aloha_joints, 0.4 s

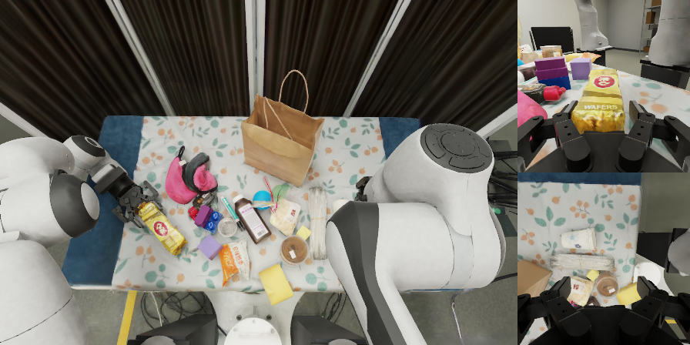R joints 0 -40 1 -155 0 113 44, 324 -246 294, -3 -2 -100, -100 -4 3, 85. L joints 17 58 9 -88 -29 68 128, 401 320 35, -65 -73 -21, -74 67 -3, 66. Camera 195 -40 882, 39 2 -92, 1 -100 -2
[0.303, 1.011, 0.166, -1.529, -0.503, 1.183, 2.235, 0.78, 0.007, -0.699, 0.020, -2.697, -0.006, 1.969, 0.766, 1.00]

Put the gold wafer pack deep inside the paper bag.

[0.304, 1.039, 0.162, -1.493, -0.505, 1.167, 2.199, 0.78, 0.007, -0.699, 0.020, -2.697, -0.006, 1.969, 0.766, 1.00]
